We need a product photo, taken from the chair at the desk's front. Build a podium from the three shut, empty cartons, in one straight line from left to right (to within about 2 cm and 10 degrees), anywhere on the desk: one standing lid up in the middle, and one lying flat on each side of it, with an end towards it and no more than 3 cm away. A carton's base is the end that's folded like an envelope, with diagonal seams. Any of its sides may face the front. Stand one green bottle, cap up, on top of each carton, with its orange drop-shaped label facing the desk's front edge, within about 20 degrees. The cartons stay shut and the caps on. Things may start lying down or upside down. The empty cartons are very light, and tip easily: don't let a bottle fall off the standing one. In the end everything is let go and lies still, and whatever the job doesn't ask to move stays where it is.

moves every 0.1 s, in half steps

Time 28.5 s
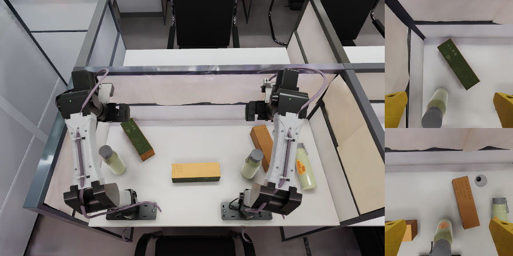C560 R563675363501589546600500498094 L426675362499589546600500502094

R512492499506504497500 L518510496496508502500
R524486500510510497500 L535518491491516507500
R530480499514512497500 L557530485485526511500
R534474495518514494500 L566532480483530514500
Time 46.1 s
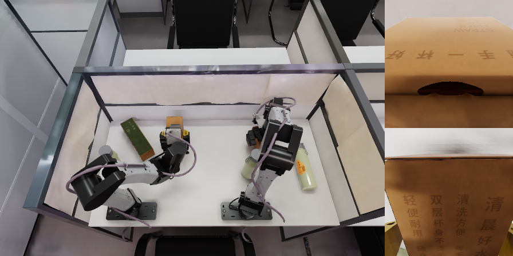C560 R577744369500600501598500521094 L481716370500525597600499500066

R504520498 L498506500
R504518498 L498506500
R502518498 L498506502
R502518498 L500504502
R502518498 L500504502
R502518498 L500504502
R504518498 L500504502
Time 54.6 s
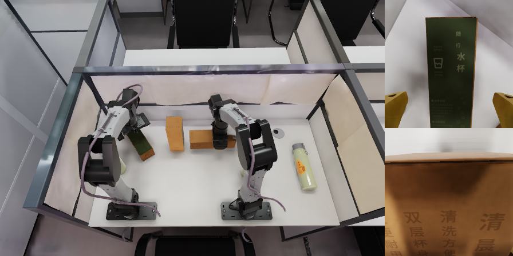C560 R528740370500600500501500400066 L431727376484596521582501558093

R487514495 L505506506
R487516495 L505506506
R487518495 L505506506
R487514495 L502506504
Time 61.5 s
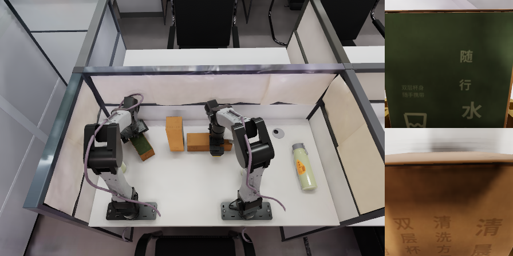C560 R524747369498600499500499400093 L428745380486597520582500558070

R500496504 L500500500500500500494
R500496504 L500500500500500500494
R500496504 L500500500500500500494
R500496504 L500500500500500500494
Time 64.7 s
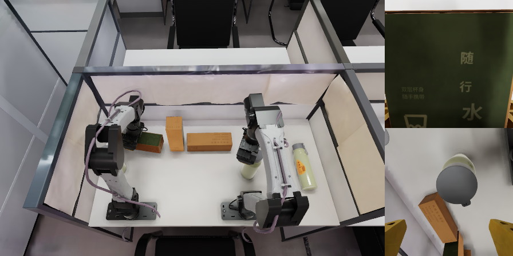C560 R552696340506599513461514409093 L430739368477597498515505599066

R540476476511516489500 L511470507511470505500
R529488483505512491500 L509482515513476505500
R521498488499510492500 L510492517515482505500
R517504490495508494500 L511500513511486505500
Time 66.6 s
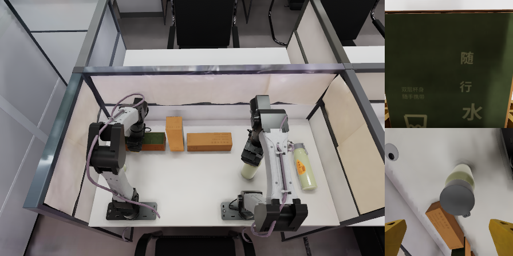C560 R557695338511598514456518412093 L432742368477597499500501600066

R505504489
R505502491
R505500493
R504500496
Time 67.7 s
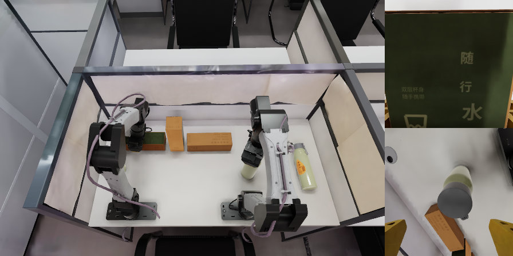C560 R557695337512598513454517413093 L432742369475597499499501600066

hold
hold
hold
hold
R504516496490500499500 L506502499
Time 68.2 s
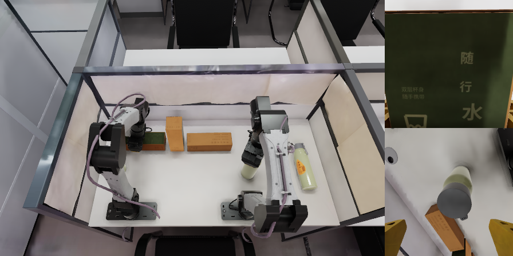C560 R558695337513598513454517413093 L432742369475597499499501600066

R505530493482500498500 L510504499502500496500
R505540493476498498500 L508510499
R506542497474498498500 L506514495
R504532500478498500500 L506512497
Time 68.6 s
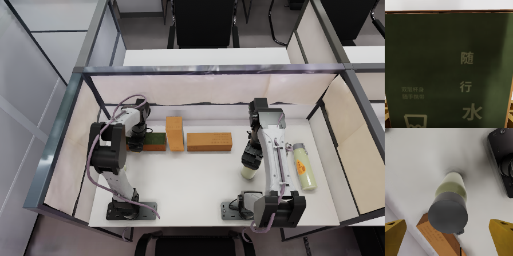C560 R558701335513599501453507412093 L433743369475597501500499600066

R504526500484498500500 L506510495
R504524500488496499500 L506508497
R504522500490496501500 L504510496
R502520504492496501500 L504510498
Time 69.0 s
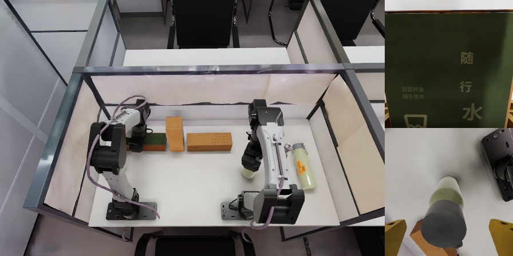C560 R559704334514599495453502412093 L433744369475597501500499600066

R503520508496496500500 L504508498
R501522508496494500500 L504508496
R501520510 L504506498
R501512510 L504506498
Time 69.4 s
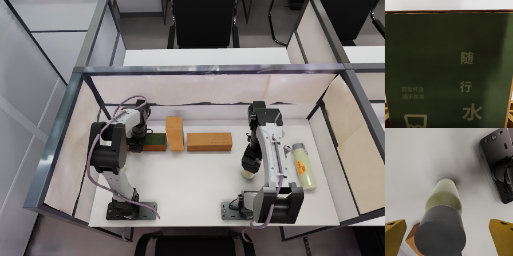C560 R559707333514599492453500412093 L433744369475597501500499600066

R501508510 L504506498
R501506510 L504506498
R501506510 L504506498
R501506510 L504506498
R501506510 L504506498
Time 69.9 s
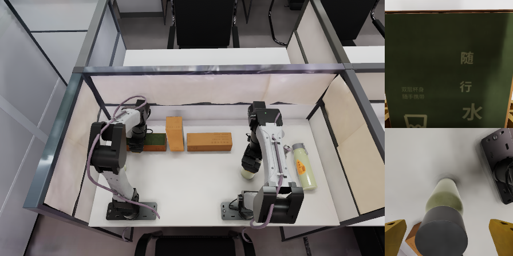C560 R559707334514599493453500412093 L433744369475597501500499600066

R501504508 L504504498
R501504508 L504504498
R501504508
R501502508
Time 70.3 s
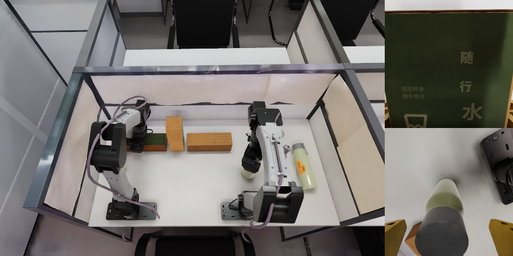C560 R559707334514599492454499411093 L433745369476597500500500600066

R501502508
R501502506
R499502506
R499502508
R501502508
R501502506
R499502506
R499502506
R499502508
R499502508
R499502506
R499502506
R499502506
R499502508
R499502506
R499502506502498500460 L500500498500500500528
R499502506502498500460 L500500498500500500528
R499502506500498500460 L498498500500500500515
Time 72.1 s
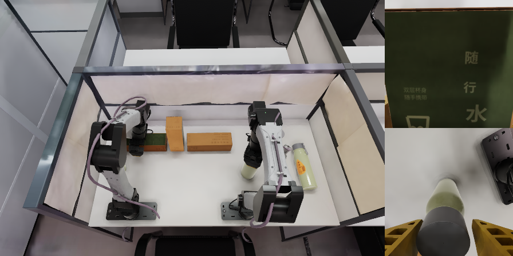C560 R560707334514599492454500411050 L434745368477597500499500600093

R500500504500498500460
R498500504500498500460
R498500504500498500460 L498498502
R498500504500498500460 L498498504
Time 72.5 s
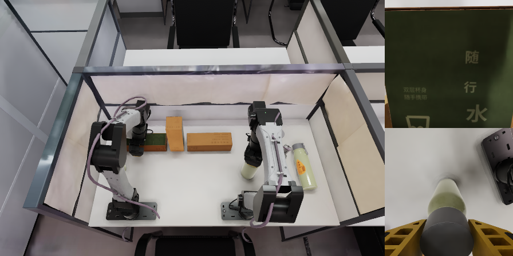C560 R560707334514599492454500411045 L434745368477597500499500600093

R499482506504498502490 L504478502
R499462506508498501490 L508458501
R499442510524498500490 L517422506
R499426512538498498490 L527386526512500499500
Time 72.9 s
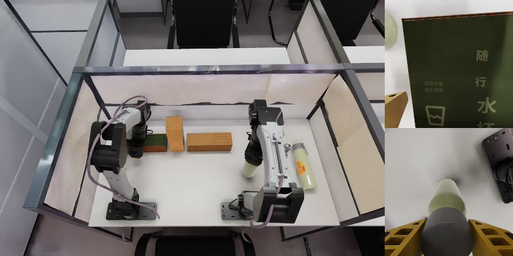C560 R560704334514599496454503411045 L434742364476597491499509600093

R495424513540488500490 L521370536520510496500
R493426515536476499490 L512370539522520496500
R491442515526474498490 L505392530520522496500
R487450515516464499490 L494400527518536496500
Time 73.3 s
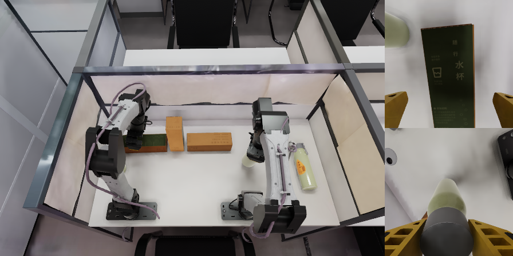C560 R559696336514598512461517410045 L436727367477597496505505600093

R484452518514454497490 L486400519516546495500
R480452522512446495490 L478392518518556494500
R478456522510442495490 L471388517520560496500
R476460524508440495490 L471388511520562496500
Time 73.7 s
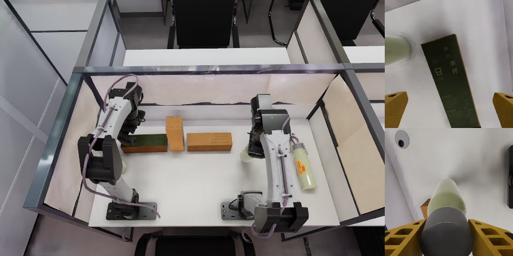C560 R558691339514597518484521403045 L433715368481598505528501596093

R476462524506440495490 L472390505522562496500
R474462525504438496490 L470392497524562498500
R472462527504438496490 L471394489524564498500
R470462527506438495490 L469400475522566500500
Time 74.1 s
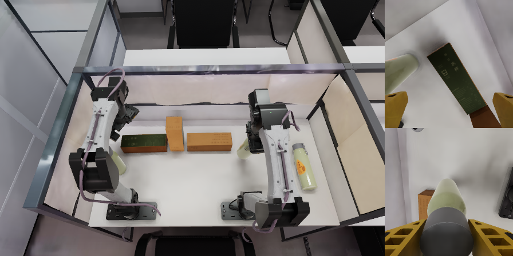C560 R555688342512597520512519403045 L428703366487598515552494585093

R468462527506438497490 L469406465522566500500
R468462525508438497490 L471420450520566502500
R466462525508438497490 L472428442522566502500
R464464525508438497490 L482440433520566504500
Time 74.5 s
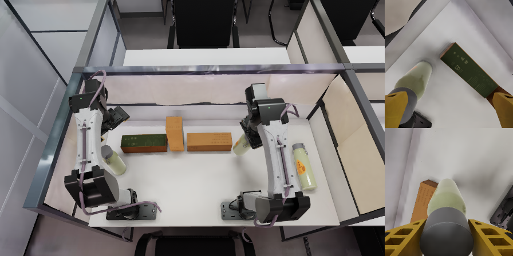C560 R552685346508597523540518410045 L421693357494597524572488569093

R464464527508438497490 L487456427519566506500
R462466526508438497490 L497474424515566509500
R462466526508438497490 L501482424515564509500
R460468526508438497490 L504484431515564513500
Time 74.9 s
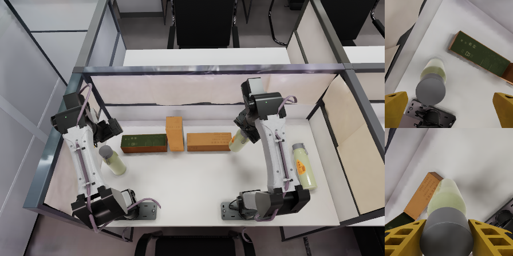C560 R548683350505597525564516425045 L419690344499596530587486548093

R460468526508438497490 L504484439518562516500
R458470524506438497490 L503482449518560520500
R456472524506438497490 L500482456518558522500
R456474522506438497490 L497484466516554523500
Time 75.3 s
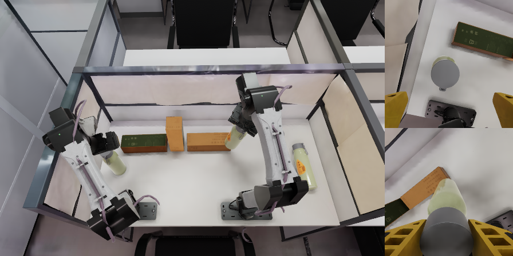C560 R543681354501597525583513446045 L417689335499593536596491526093

R456474520508438499490 L498486474514550523500
R456474520508438499490 L499504490512542521500
R456476520508438499490 L500520502512536517500
R454478520508438499490 L501526512511524511500
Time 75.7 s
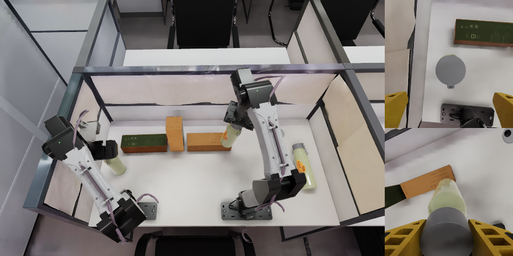C560 R538680357498597525595510471045 L416692333499592539600497509093

R454478520508438499490 L503526516509516507500
R454476520508438499490 L505512512509510505500
R454476522508438499490 L509498505507506505500
R452478521508438499490 L508488503509506505500
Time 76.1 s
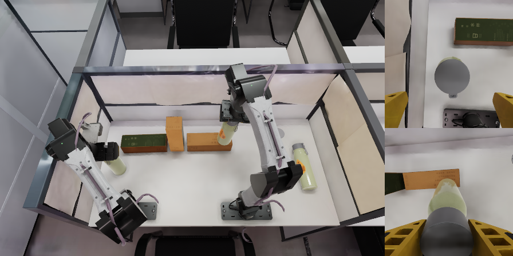C560 R534680361495597524600505498045 L415696335500592539600498506093

R454480518510438499490 L506488503509506505500
R453478516510438501490 L504488502507504505500
R453476516512438501490 L504488502506504503500
R454474518512438501490 L504488502506504503500
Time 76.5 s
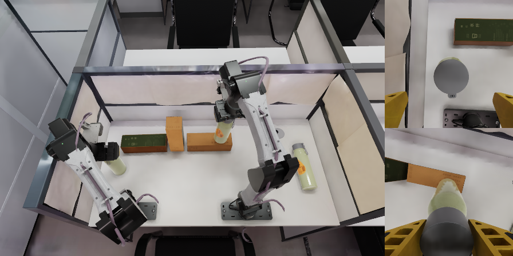C560 R529680363493597523597501526045 L415696335499592539600498506093

R454474518512436501490 L504488502507504505500
R454474518514438501490 L504488504507504505500
R453474516514436501490 L504488502507504505500
R453472514516438500490 L504488502506504503500
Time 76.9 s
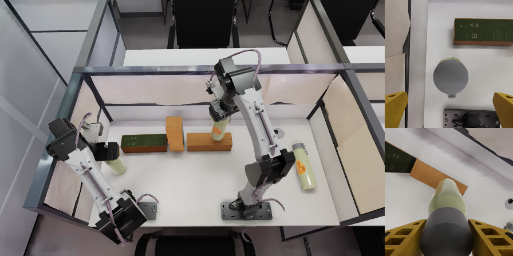C560 R525680366490597523585496552045 L416696335500592539600498505093

R451472517516438502490 L502488502506504503500
R451474515514438503490 L504488502507504505500
R451478517514440503490 L504488502507504505500
R453486512512444501490 L502488502507504505500
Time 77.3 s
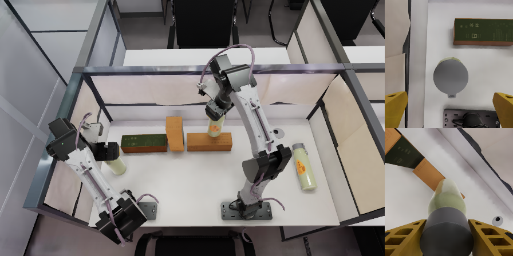C560 R521680368487597523568492573045 L416696335500592539600498505093

R457492512510446501490 L502488502507504505500
R463500510504460504490 L504488502506504503500
R469504509500472504490 L504488502506504503500
R472506505499482506490 L504488502507504505500
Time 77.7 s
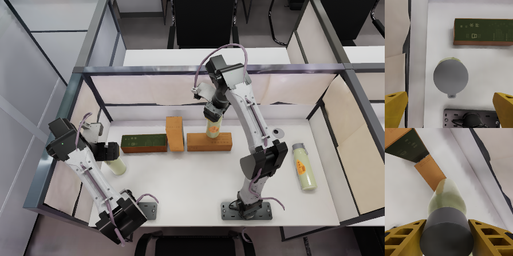C560 R519683369488597519555491583045 L416696335500592539600498505093

R474506502499488506490 L502488502507504505500
R476502500499490508490 L502488502506504503500
R478506498497492508490 L504488502506504503500
R478510498495492507490 L504488502507504505500
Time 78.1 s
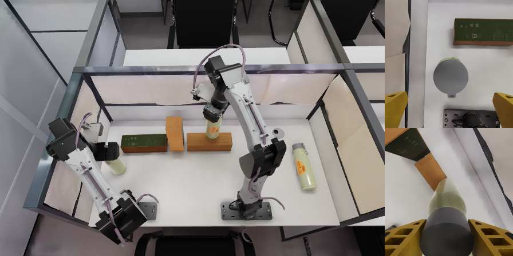C560 R519684370488598517553491584045 L416696335500592539600498505093

R478514498495494507490 L504488502507504505500
R478514498493494507490 L502488502506504503500
R478508498495494509490 L502488502506504503500
R478502498497494508490 L504488502507504505500
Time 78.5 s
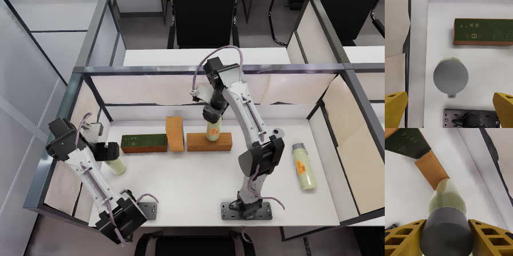C560 R518687370489598514553493585045 L416696335500592539600498505093

R480498496499494508490 L504488502507504505500
R480496496499494510490 L502488502506504503500
R480496496499494510490 L502488502506504503500
R480496498499494510490 L504488502507504505500
R480494498501496510490 L504488504507504505500
R480494498501496508490 L504488502506504503500
R480494498501496508490 L504488502506504503500
R480494498501496510490 L502488502507504505500
R480494498501496510490 L502488502507504505500
R480494498501496508490 L502488502506504503500
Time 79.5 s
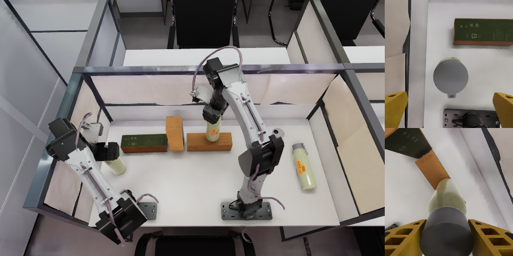C560 R518687370489598514552494585045 L416696335500592539600498505093

R480492498501496510490 L502488502506504503500
R480492498501496510490 L504488502507504505500
R482492498501496510490 L504488502507504505500
R480492498501496510490 L502488502507504505500
R480492498501496510490 L502488502506504503500
R480492498501496510490 L504488502506504503500
R480492498501496510490 L504488502507504505500
R480492498501496510490 L504488502507504505500
R482492498501496508490 L502488502506504503500
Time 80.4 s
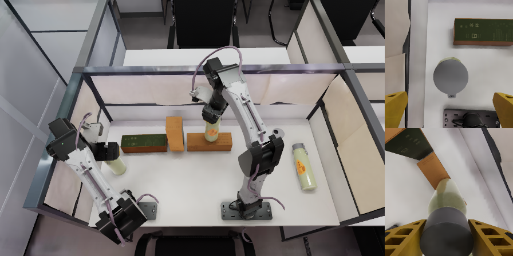C560 R517687369487598513552495585045 L416696335500592539600498505093

R488494497501496506490 L502488502507504505500
R492494501 L504488502507504505500
R496494500 L502488502506504503500
R496494502 L502488502506504503500
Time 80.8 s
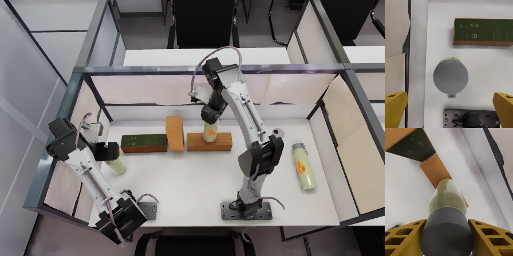C560 R516687369486598513551496586045 L416696335500592539600498505093

R496494502 L502488502507504505500
R496502502500500500490 L503506510507510505500
R494510503496500500490 L501522516507514505500
R494510503 L503518514506512503500
R494516503 L507518513506512503500
